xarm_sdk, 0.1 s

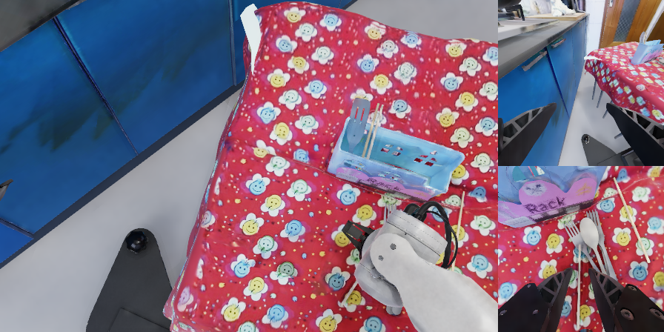R 365 -215 42, 24 -7 -97, -27 -96 0, 29. L 257 404 158, 77 -30 -56, -37 -93 -1, 82. Camera 158 -62 950, 29 11 -95, 34 -94 0
right.set_servo_cartesian([364.5, -215.0, 42.0, 180.0, -14.3, -15.5])
right.set_gripper_position(302)
left.set_servo_cartesian([257.2, 403.8, 157.7, -178.9, -55.7, -22.9])
left.set_gripper_position(850)

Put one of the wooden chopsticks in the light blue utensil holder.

right.set_servo_cartesian([359.0, -213.9, 37.0, 179.9, -12.1, -16.7])
right.set_gripper_position(311)
